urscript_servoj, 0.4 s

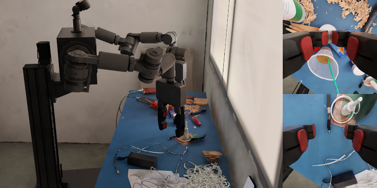R joints -10 92 25 -49 64 98 11, 480 -135 57, 5 3 -100, 57 -82 0, 106. L joints -160 -101 137 -33 -37 94 -78, 588 272 64, 5 2 -100, 66 -75 1, 12. Camera 76 -1767 884, 13 93 -34, 99 -14 0
servoj([-0.1778, 1.6127, 0.4330, -0.8521, 1.1247, 1.7120, 0.1911]) # right
rq_move(0) # right
servoj([-2.7853, -1.7704, 2.3827, -0.5707, -0.6420, 1.6373, -1.3591]) # left
rq_move(226) # left

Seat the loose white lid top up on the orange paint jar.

servoj([-0.1745, 1.6125, 0.4335, -0.8771, 1.1301, 1.7158, 0.2012]) # right
servoj([-2.8389, -1.7692, 2.3815, -0.5980, -0.6504, 1.7050, -1.3773]) # left
rq_move(111) # left
